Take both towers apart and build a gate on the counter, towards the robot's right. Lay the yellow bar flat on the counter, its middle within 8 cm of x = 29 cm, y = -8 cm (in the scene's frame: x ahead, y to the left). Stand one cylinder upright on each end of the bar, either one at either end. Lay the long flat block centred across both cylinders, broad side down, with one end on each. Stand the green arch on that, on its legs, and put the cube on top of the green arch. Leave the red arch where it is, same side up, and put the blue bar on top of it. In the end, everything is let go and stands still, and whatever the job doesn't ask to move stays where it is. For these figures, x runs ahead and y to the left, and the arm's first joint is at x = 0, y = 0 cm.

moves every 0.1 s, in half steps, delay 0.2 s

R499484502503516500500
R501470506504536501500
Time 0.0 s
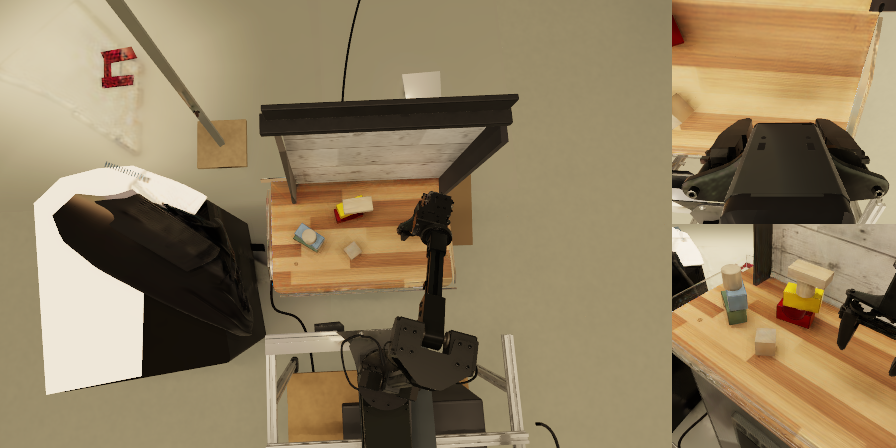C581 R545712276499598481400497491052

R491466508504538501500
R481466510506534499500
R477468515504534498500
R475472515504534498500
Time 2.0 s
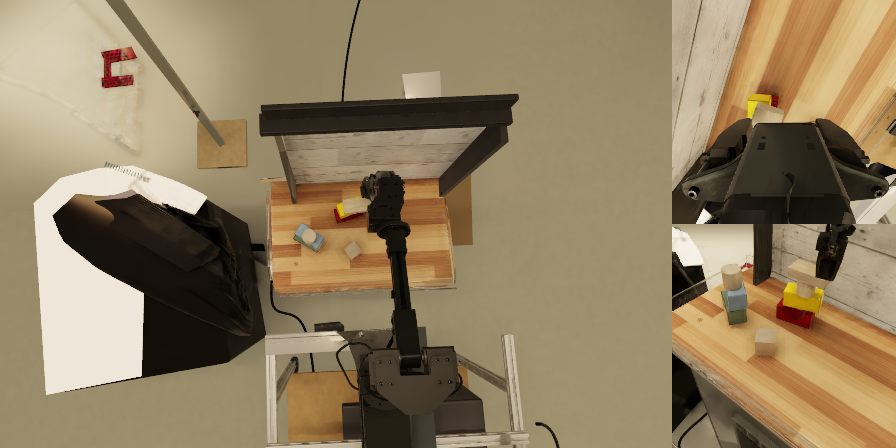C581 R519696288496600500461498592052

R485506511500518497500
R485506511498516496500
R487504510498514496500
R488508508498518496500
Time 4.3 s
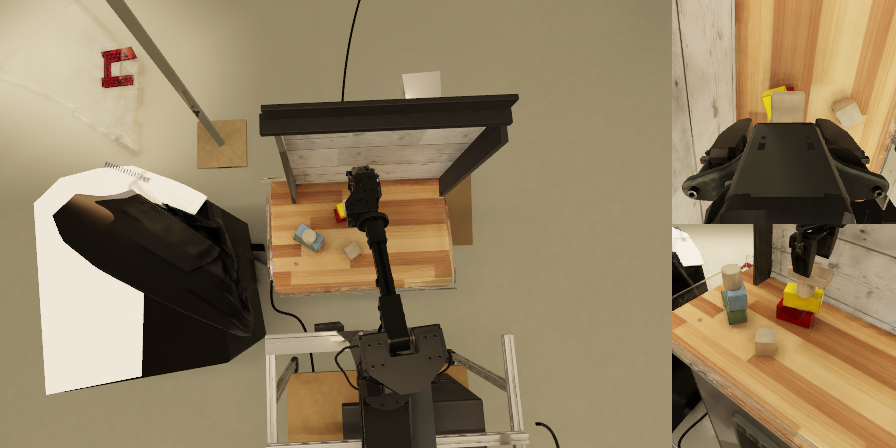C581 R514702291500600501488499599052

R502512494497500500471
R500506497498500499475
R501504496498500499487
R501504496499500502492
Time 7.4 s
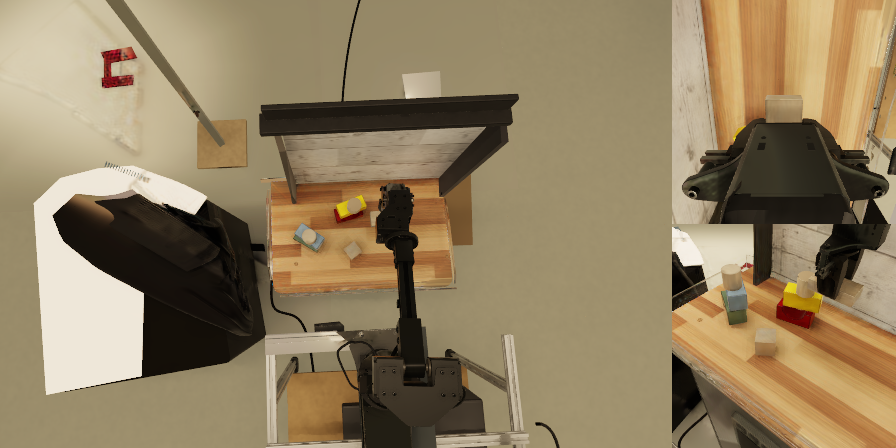C581 R531701281501600499495501600029

R541520479500510503490
R548532472497508503490
R562540463496512502490
R547532471499510502490
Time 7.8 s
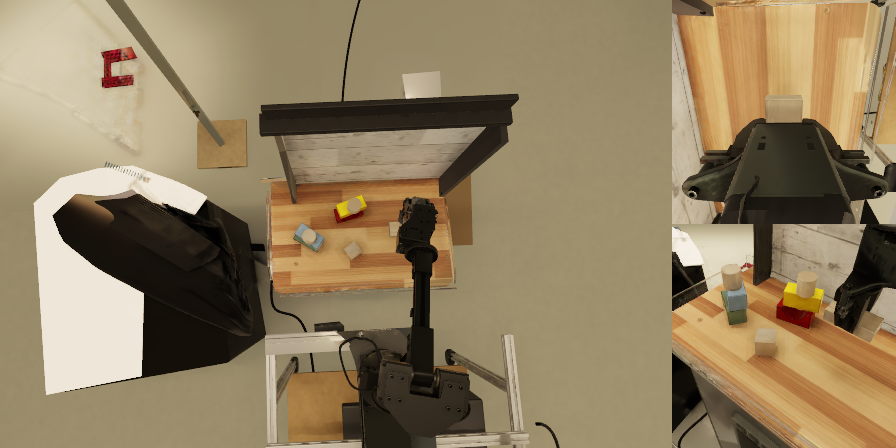C581 R540705276500600499499501600029

R542538475499510502490
R546548473499510502490
R544550469497512503490
R533548475497514503490
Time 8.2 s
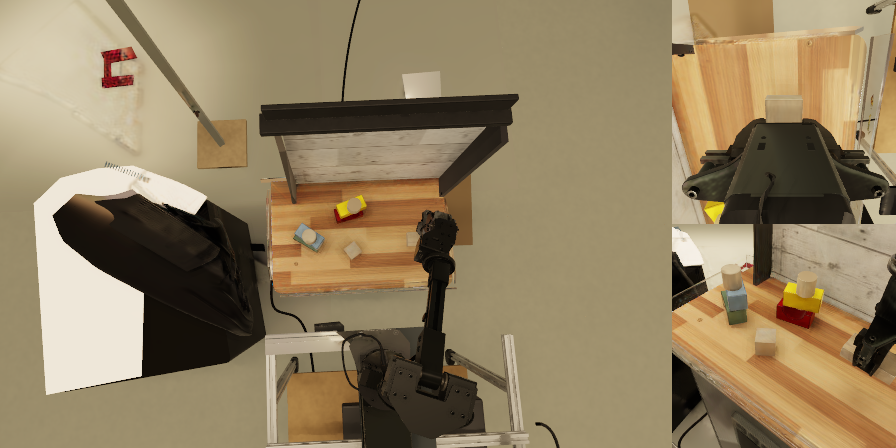C581 R549711272501600501502499600029

R522546482497512503490
R514542486497510503490
R509526489499508502490
R505522491499508502490
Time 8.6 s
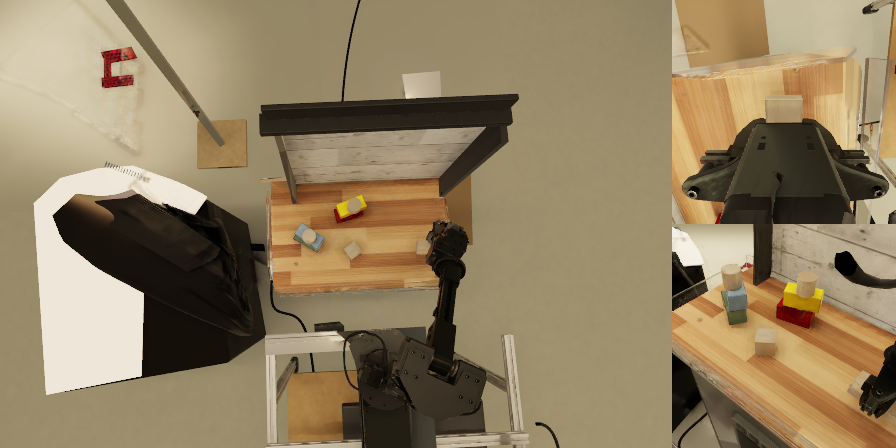C581 R554719269500600501508499600029

R504524493499508502490
R502526491497510503490
R504524493497510503490
R504518493499508502490
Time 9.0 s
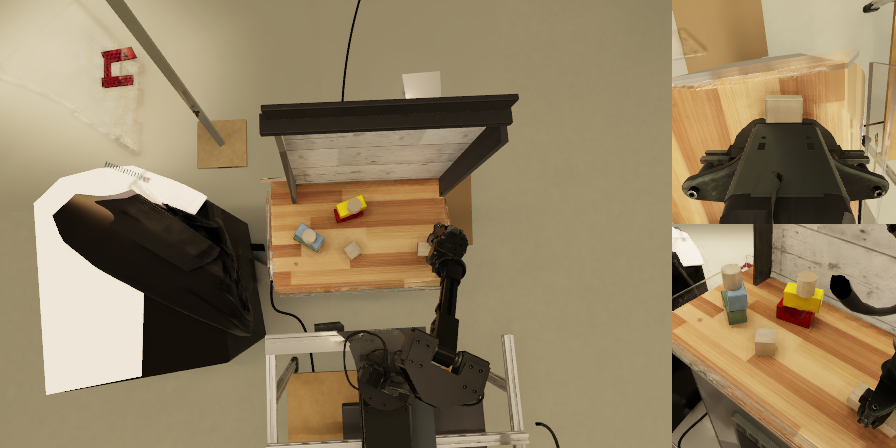C581 R554722269500600501510499599029

R502518494
R502518494
R501522493
R501516493
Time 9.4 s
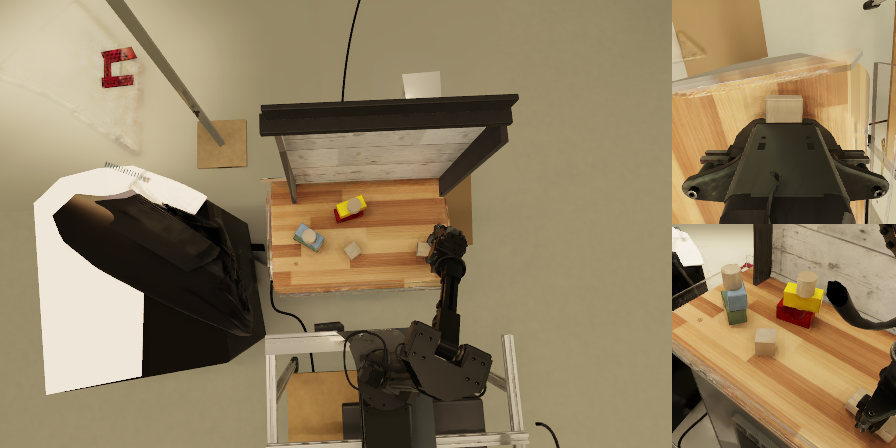C581 R554724269500600501512499599029

R501510493
R501508493
R502508494
R502506494
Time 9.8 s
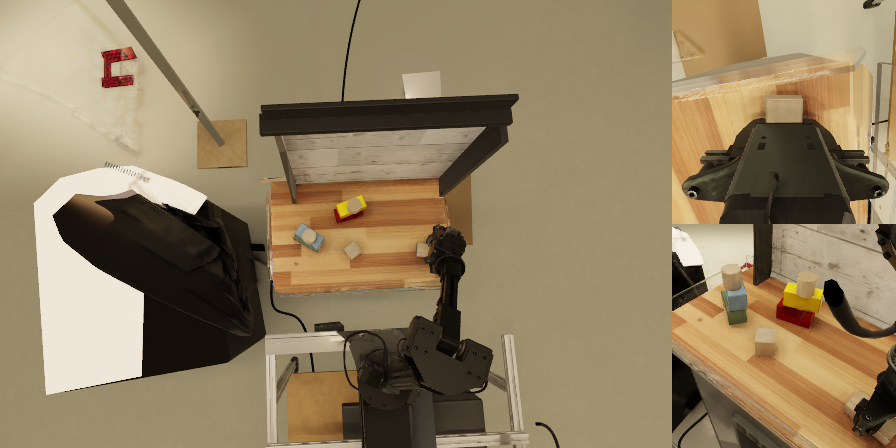C581 R554726269500600501512499599029

R502506494
R501504496
R500504497
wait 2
R500502497499500502514
R500502497499500502511
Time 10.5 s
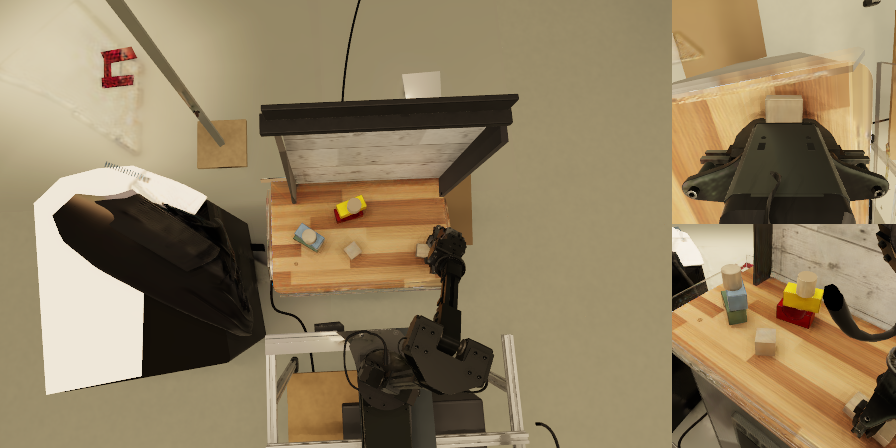C581 R554726269499600501513499599029

R500500500498500499507
R500498503
R500498503
R499498504
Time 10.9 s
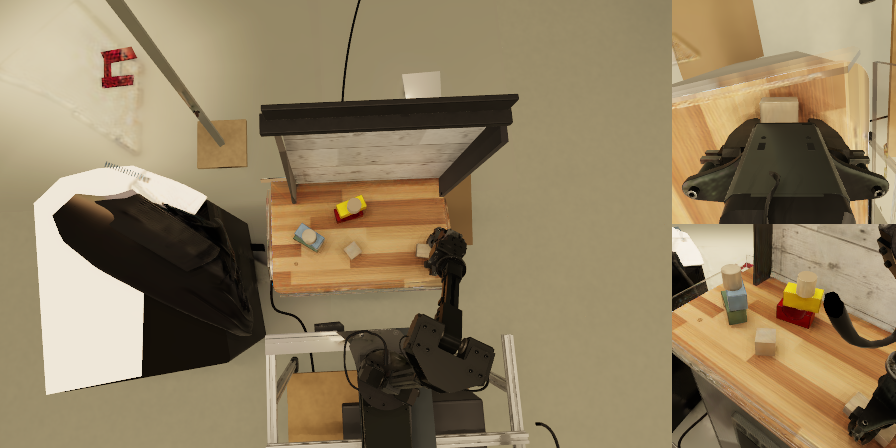C581 R555727268499600500516500599039

R498474509503494497513
R499450514504490495513
R482428519503492497507
R466412529503490497500
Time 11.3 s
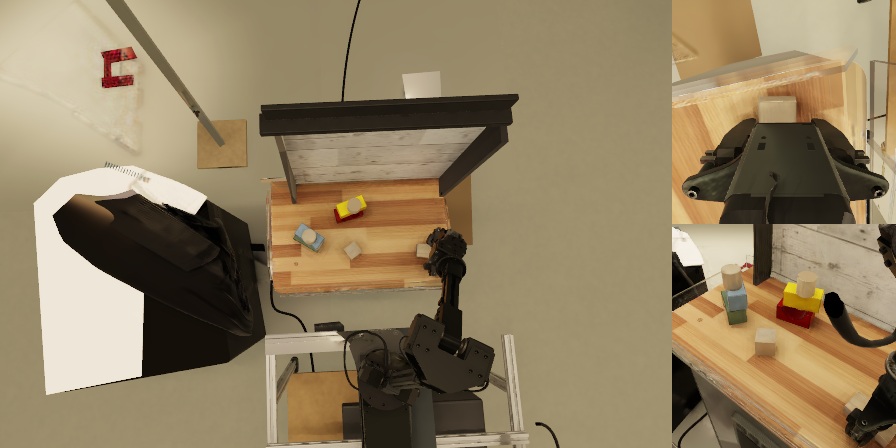C581 R554724267498600498515502599050

R436416543504488495500
R417426554505490497500
R415452547503486497500
R425472542500488497500
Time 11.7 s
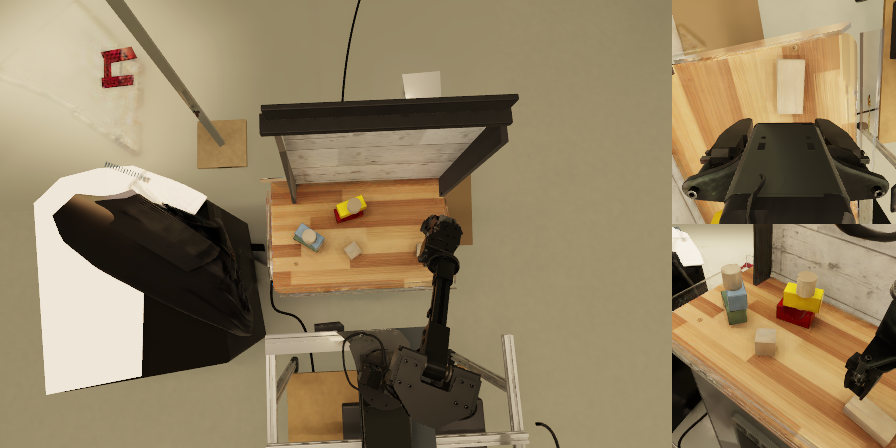C581 R546711273499600498512502599051

R430478535498490499500
R455488523498492499500
R454490522498492499500
R445490530498494499500
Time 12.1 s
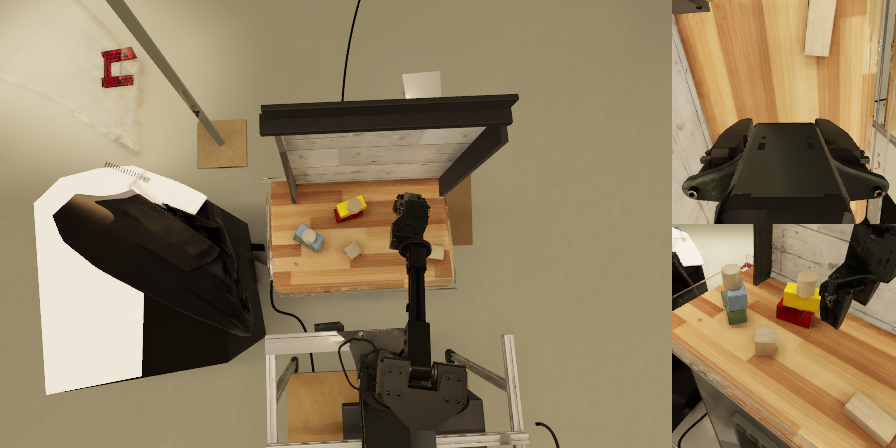C581 R532704281499600500507500600051

R439490530500490497500
R444496524498490499500
R454496522498492499500
R462498518500494497500
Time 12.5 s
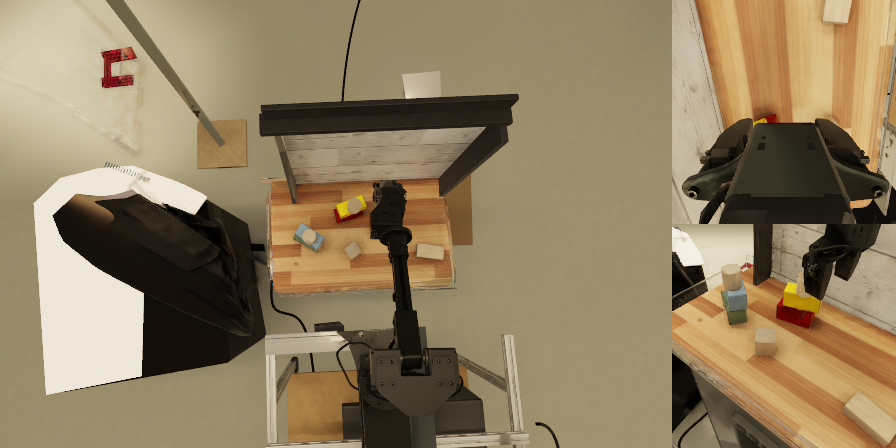C581 R522701287499600500503500600051

R476500511498494499500
R478502508498494499500
R481502510500496497500
R480502509498494499500
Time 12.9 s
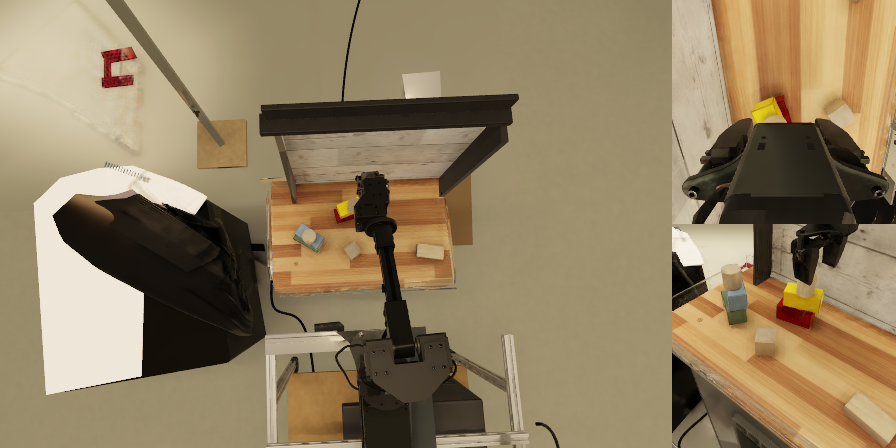C581 R517701289499600500501500600051

R481502508498494499500
R485504509
R485506509501494498500
R486508507
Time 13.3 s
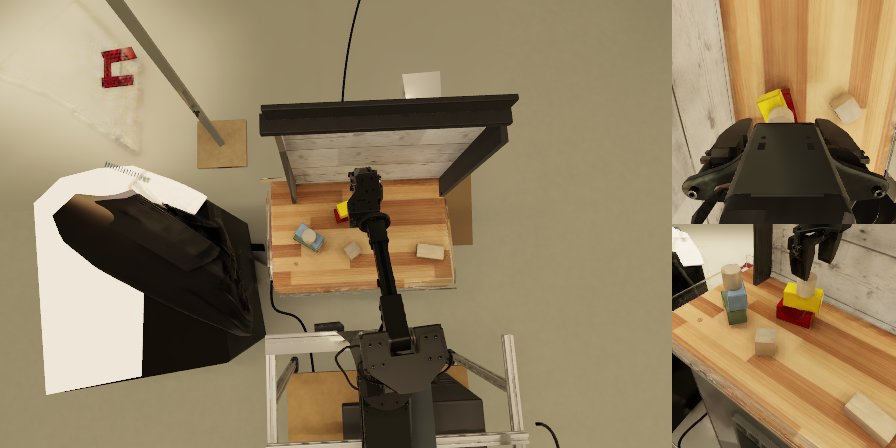C581 R514702291499600500499500600051

R488506505
R492502506
R495500503
R496500502
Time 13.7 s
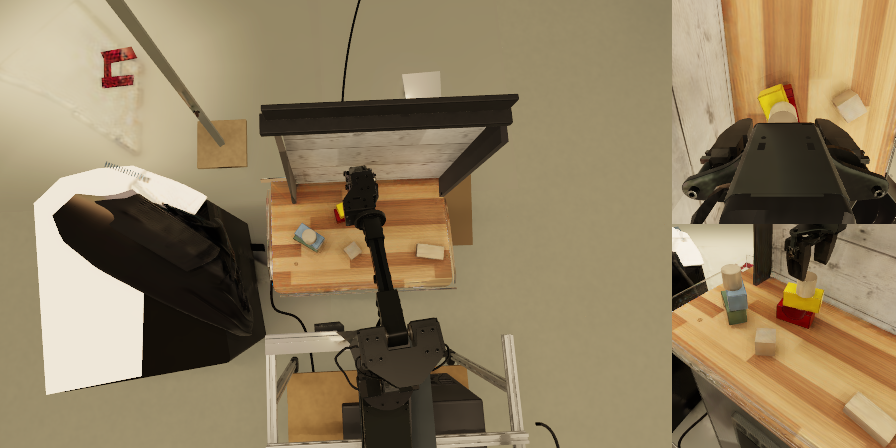C581 R513703291500600499497501600051

R496500502
R495500503
hold
hold
hold
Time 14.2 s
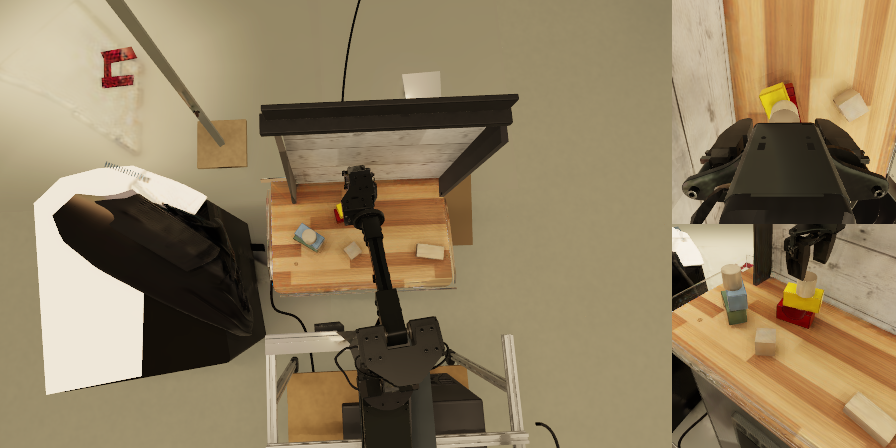C581 R512703292500600499497501600051

hold
R501512496
R502524491498500499500
R502532491
R503538490
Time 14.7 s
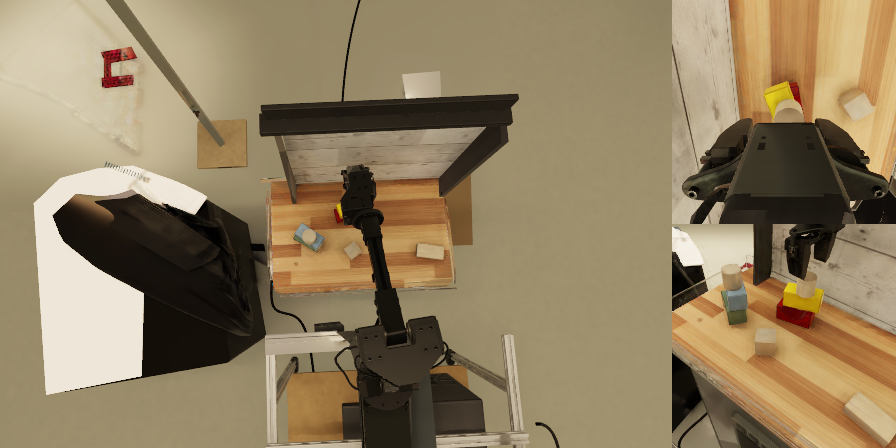C581 R512704293500600502497498600051

R501530493497500500493
R501524493497500500493
R502514494497500500471
R502506494497500500474
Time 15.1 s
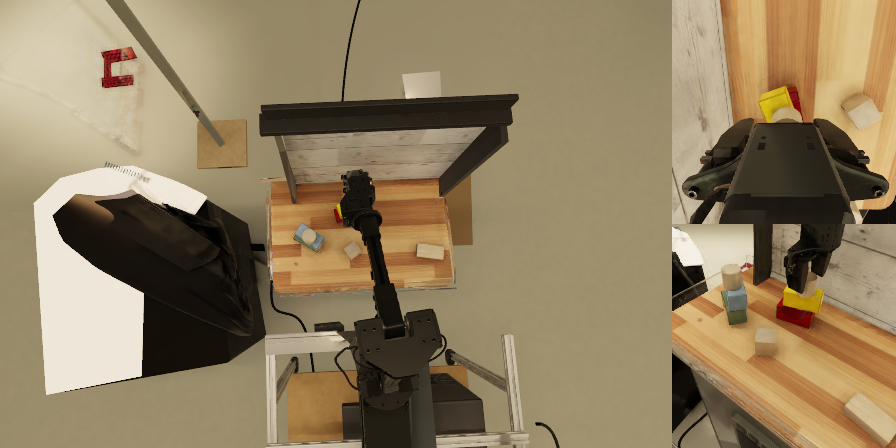C581 R512709292500600501497499600047

R499504494497500500486
R501504496497500500491
R501502496497500500492
R502502494497500500492
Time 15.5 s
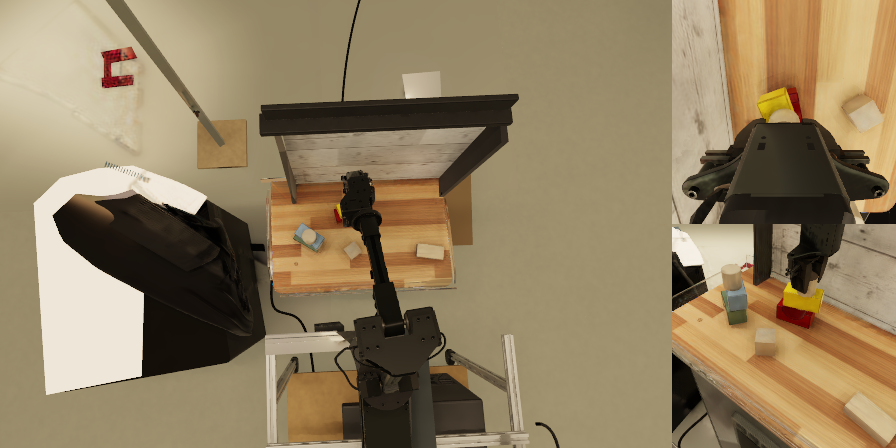C581 R512710292500600501497499600028

R500486500500500500490
R499470504503500500490
R499460502
R499456502
R499464504
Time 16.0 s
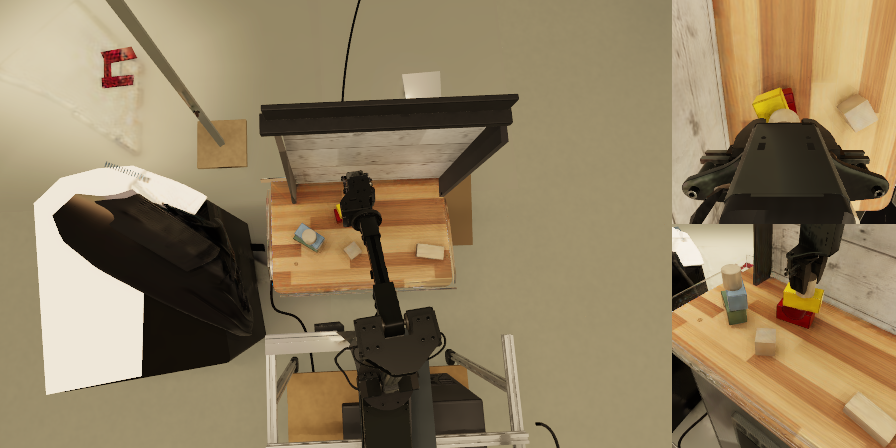C581 R512709291501600498497502600028

R499482504
R499490502
R499492502
R499492502
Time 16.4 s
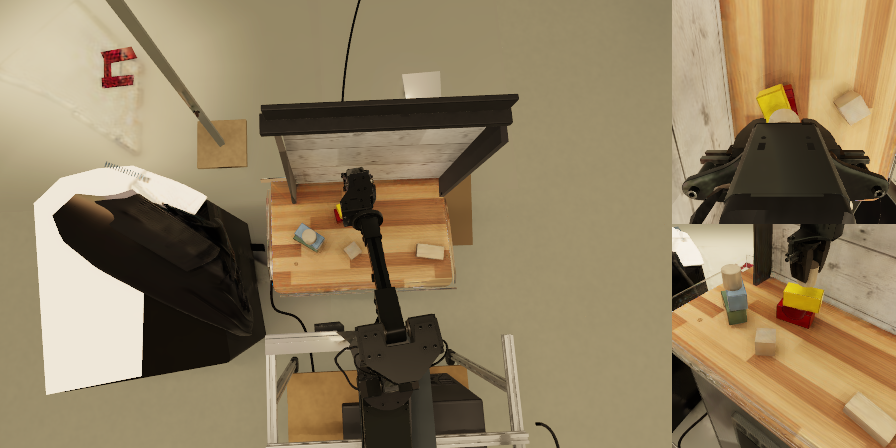C581 R512705291501600499497501600028

R499492502
R500494503
hold
hold
hold
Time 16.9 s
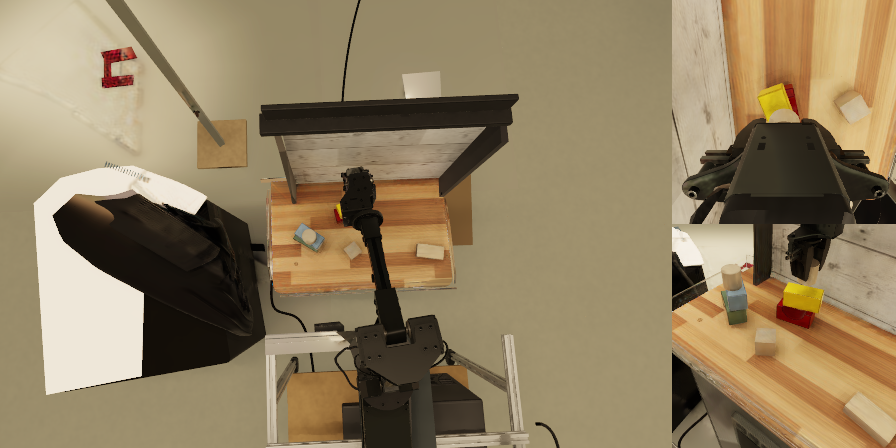C581 R512705291501600499496501600028

hold
R511502486500492500490
R524504473500486500490
R534506455500486500490
R538512444500488500490
R534508455502494501490
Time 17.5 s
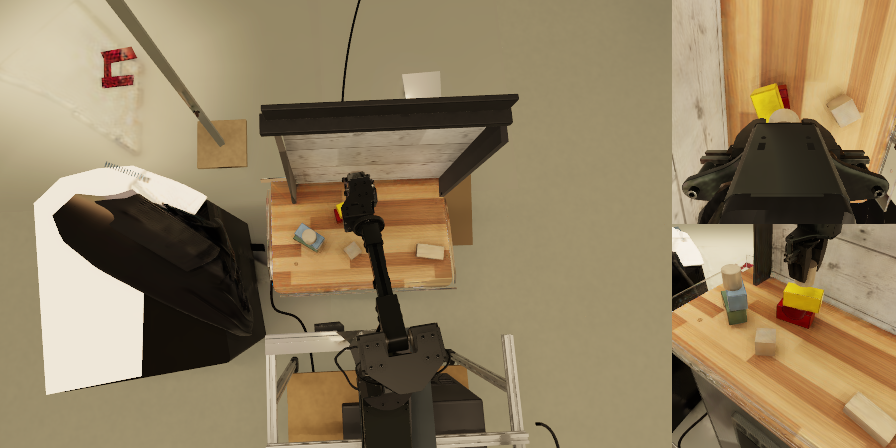C581 R514705287501600499487501599028

R533514457502494501490
R537526448500490500490
R538528441499492502490
R534536445500494503490
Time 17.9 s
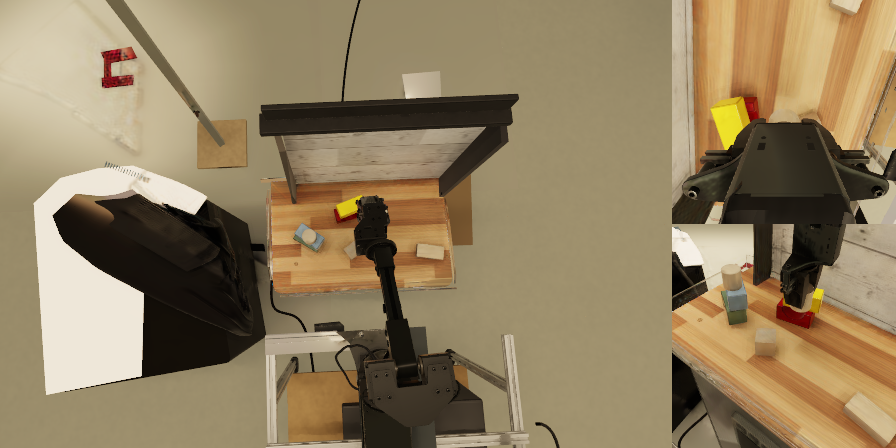C581 R520708276501600499478501598028

R528540453500494503490
R519530467
R512530479497496503490
R508534484497492503490
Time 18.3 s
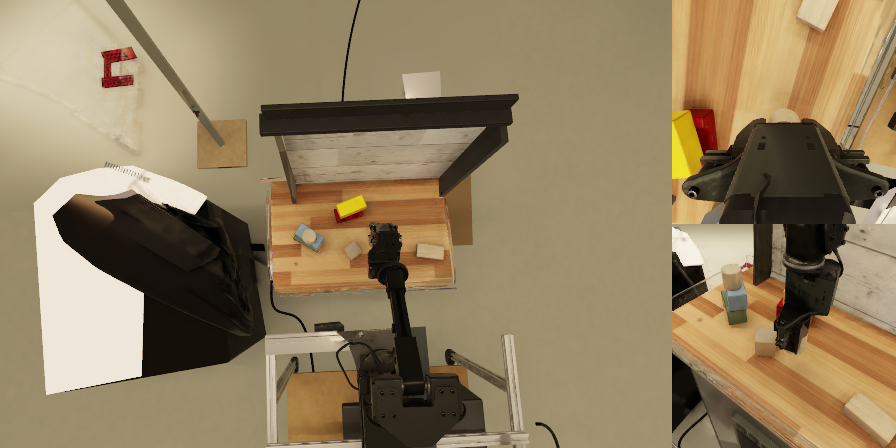C581 R525715267501600499471501596028

R510534482496496502490
R509526486
R506524489496500502490
R504524493497496503490
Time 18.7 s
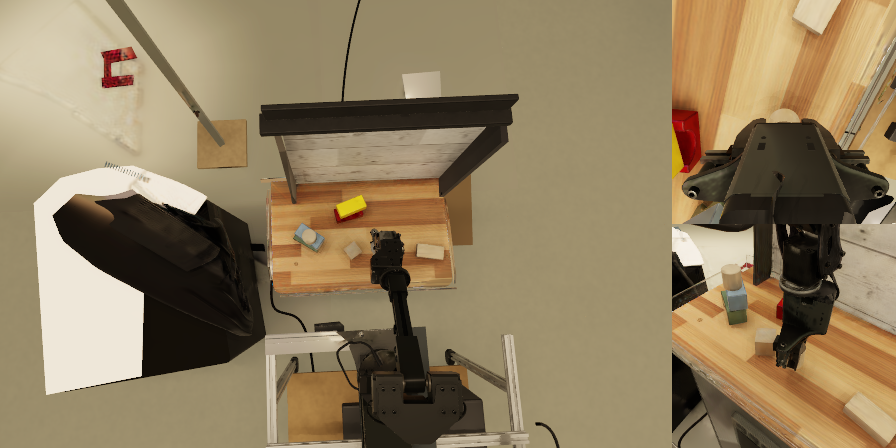C581 R526718266501600501465500594028

R504524493
R504520493497500500490
R505520491
R504520493
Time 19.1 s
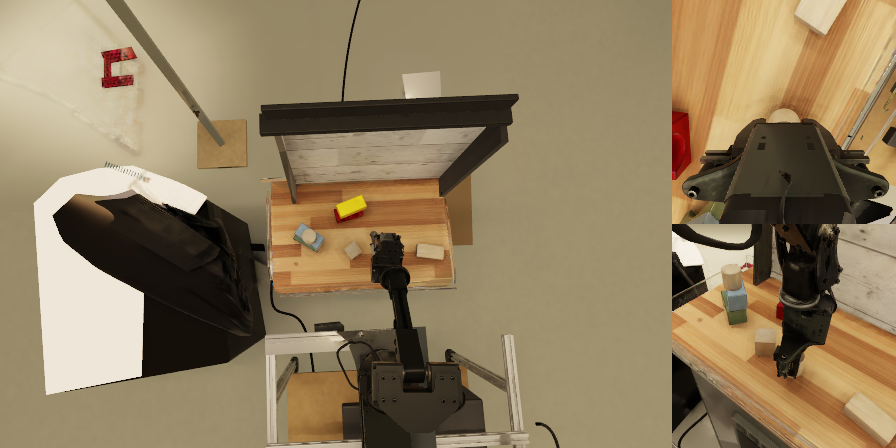C581 R526722266500600501462500592028

R504520493
R504514493
R504510493
R502508494
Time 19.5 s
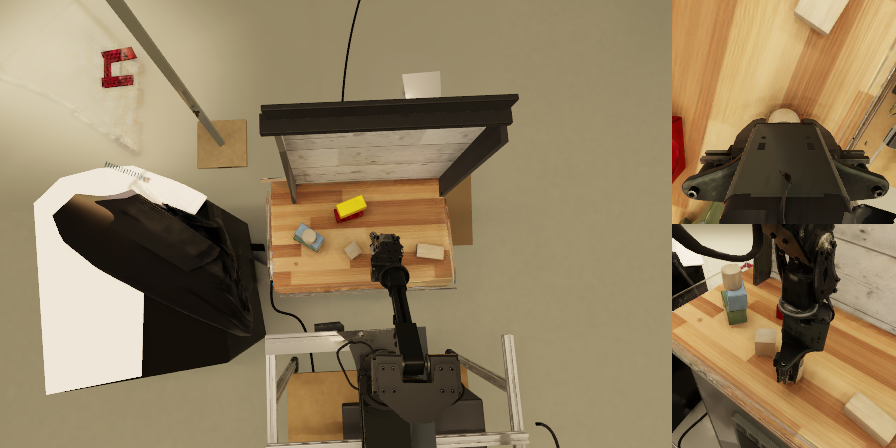C581 R526724266501600500461500592028

R502508494
R504506495
R502506494
R503504497
hold
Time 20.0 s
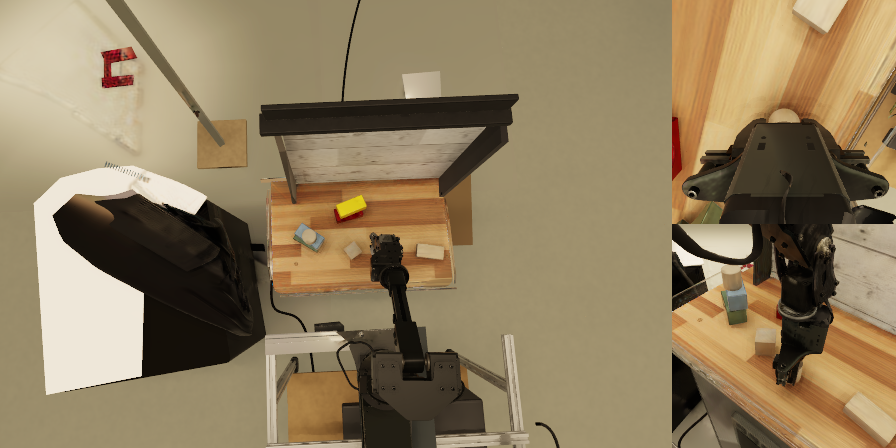C581 R526724265501600500461500592028

hold
hold
R501500498499502502514
R501500498499502502512
R501502498500502500507
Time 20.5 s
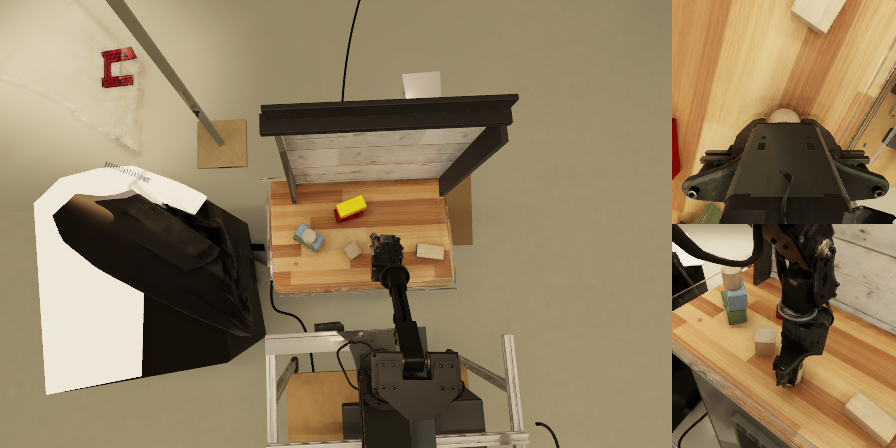C581 R527725265500600500462500592032

hold
hold
hold
R501478506503500500513
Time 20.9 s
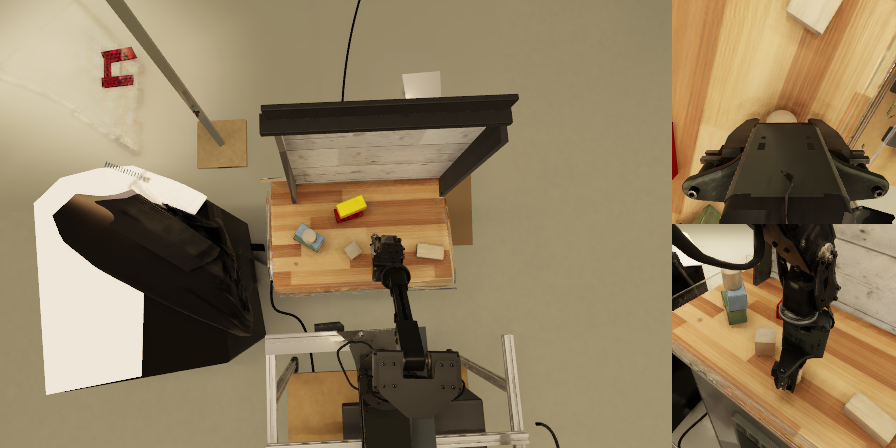C581 R527725265500600499462501593039

R503456513504500498513
R492436519504498498507
R483420530507496498500
R472438547504496498500
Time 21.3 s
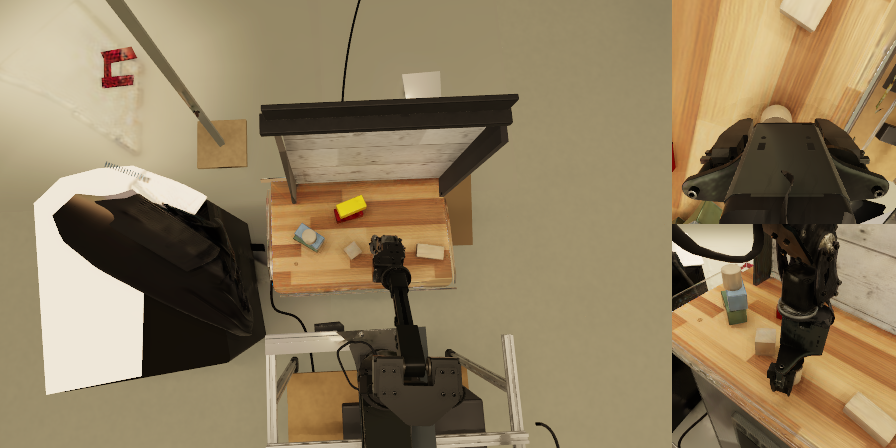C581 R527720265500600497462503593051

R463460560
R464476553
R464490553
R464494556
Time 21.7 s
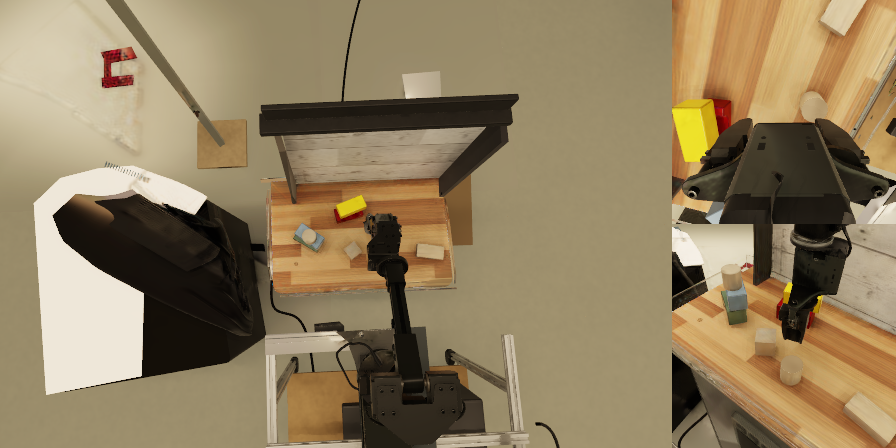C581 R521709275499600501463499593051

R470498543
R475502534
R476504532
R479504529497498497500
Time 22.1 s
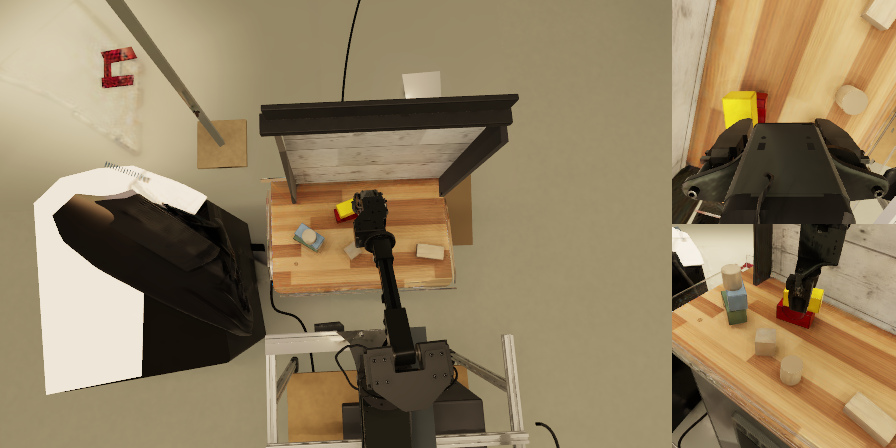C581 R516708284499600500463499593051

R486502514
R487502513
R489502514
R487502515
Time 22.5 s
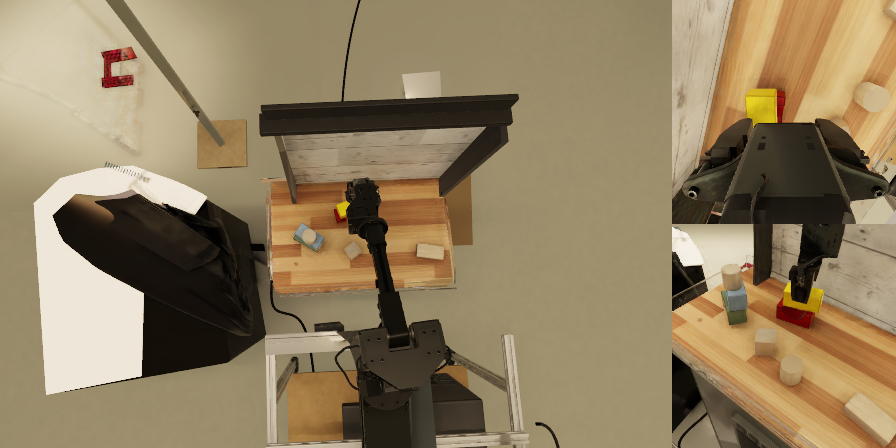C581 R514709288499600499463501593051

R488502511
R489502514
R489504514
R488504511
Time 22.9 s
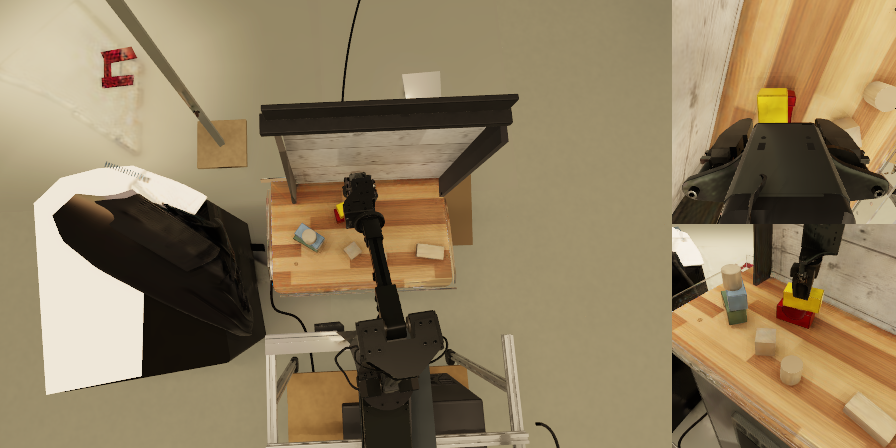C581 R512710291499600499463501593051

R491500505
R493498502
R494498501
R494498501
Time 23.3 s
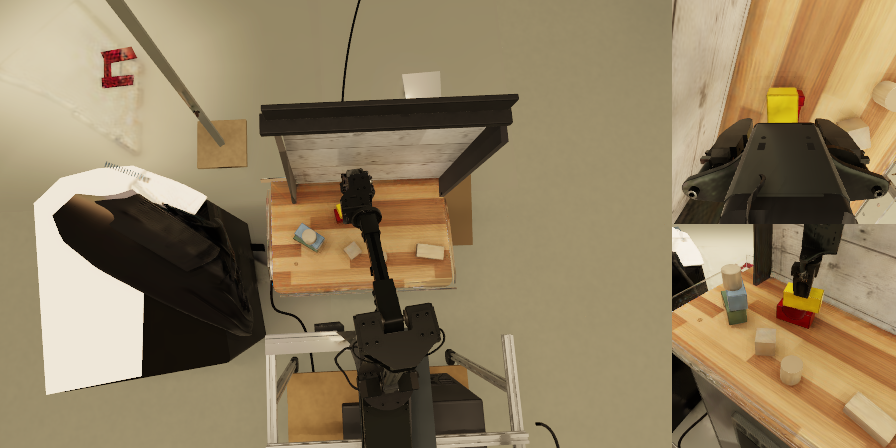C581 R512711292499600499463501593051

R496498502
R496498502
R496498502
hold
hold
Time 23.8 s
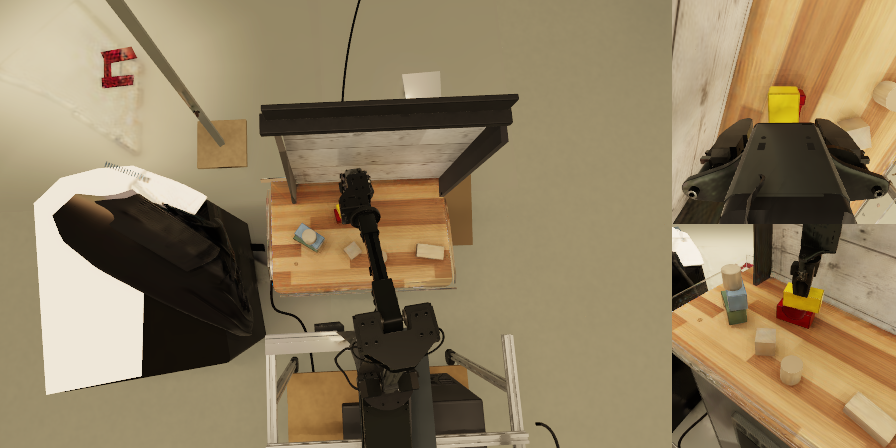C581 R511710292500600499462501593051

hold
R500514497
R501526493
R499532494
R501534496
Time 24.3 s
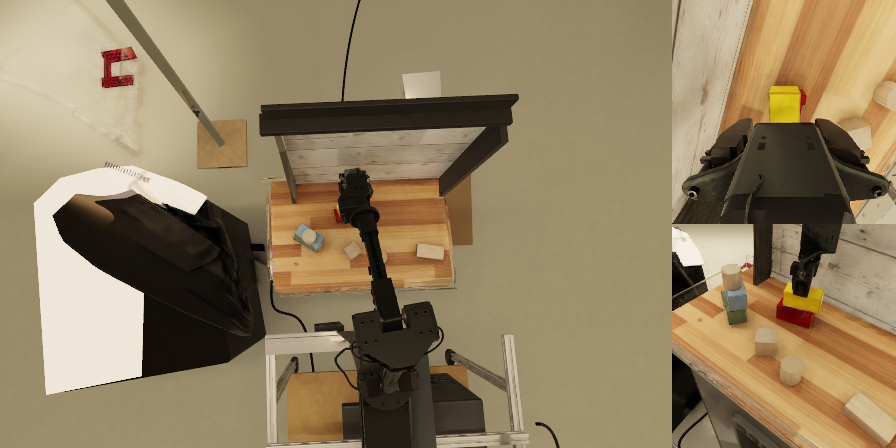C581 R511711293500600499462501592051

R501530496500500500493
R501524496500500500493
R500512497500500500471
R501504498500500500474
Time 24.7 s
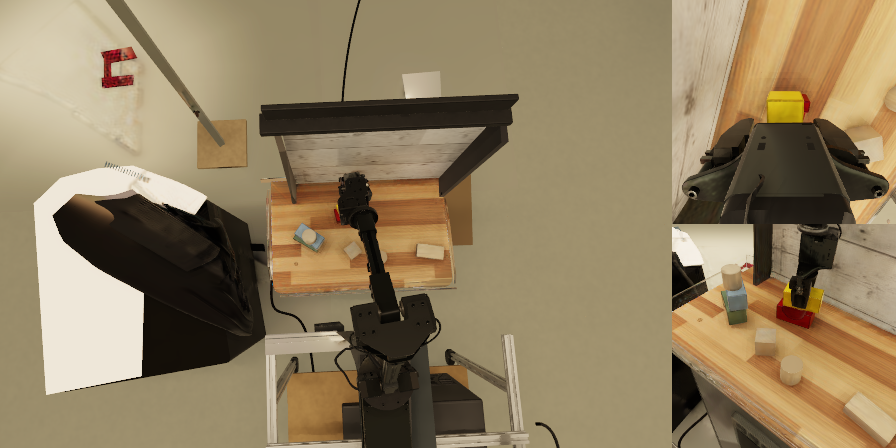C581 R511717292500600500462500592045

R501502498500500500486
R501502498500500500491
R501502498500500500491
R500502497500500500491
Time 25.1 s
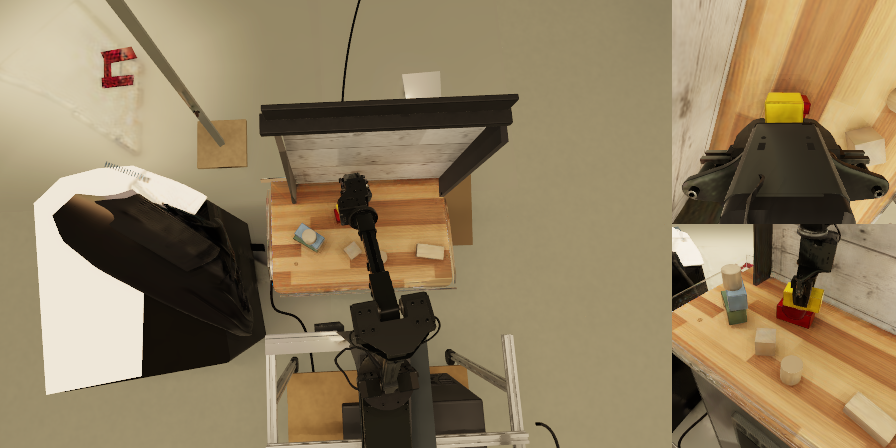C581 R511718292500600500462500592028

R499486502503500500490
R498470506
R498458506
R500454503
R499464507506500502490
R499480507506500502490
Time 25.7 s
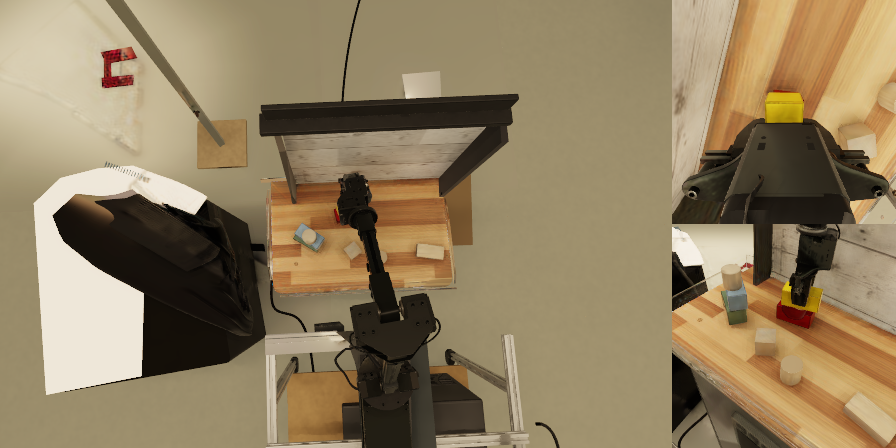C581 R511714291501600497462503592028

R499490504
R499492504
R500492503
R500492503
R500492503
R500496503
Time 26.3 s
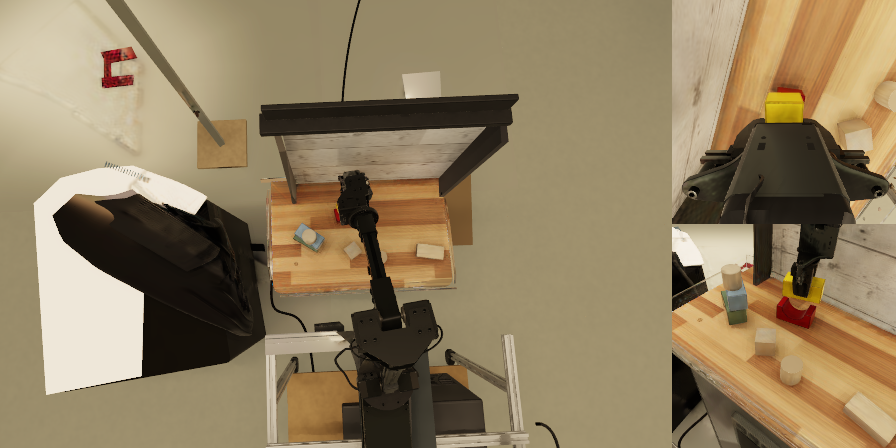C581 R511712292501600499462502592028

hold
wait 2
R518500494500518500490
R539500488500534500490
R549500481500536500490
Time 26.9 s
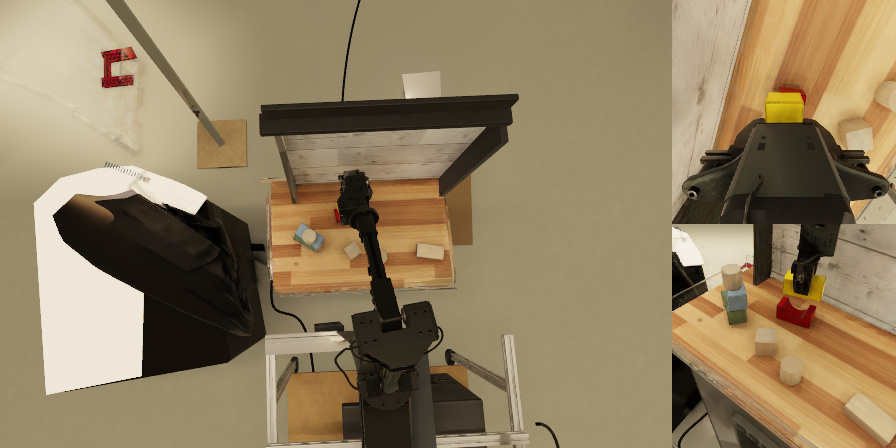C581 R511711292500600500465500594028

R559506479500538500490
R559508479500538500490
R557510477498538499490
R553512476499540502490
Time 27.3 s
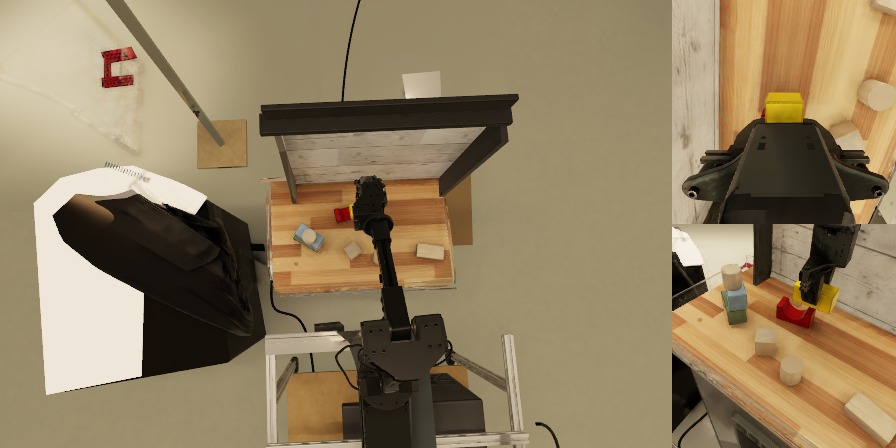C581 R520711289501600500489500599028

R547516477500540503490
R552524475497540503490
R547532474495538503490
R532524483496524502490
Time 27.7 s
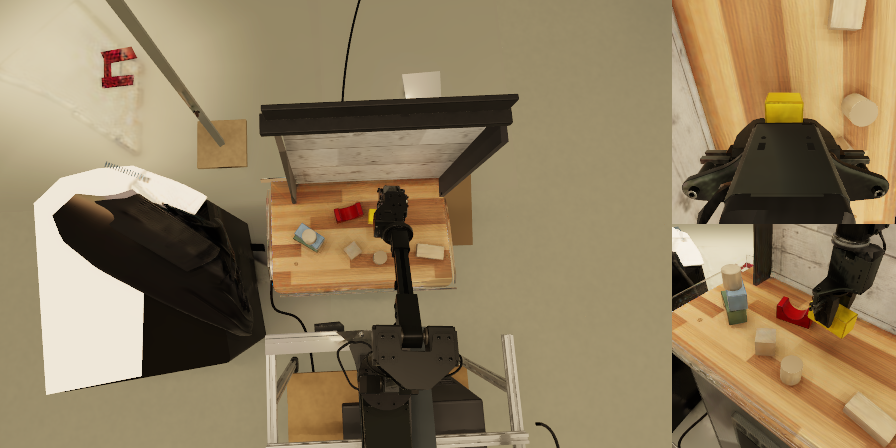C581 R530714285500600500515500599028

R525528485496522502490
R523530485497526500490
R524528483497526500490
R514530486496520502490
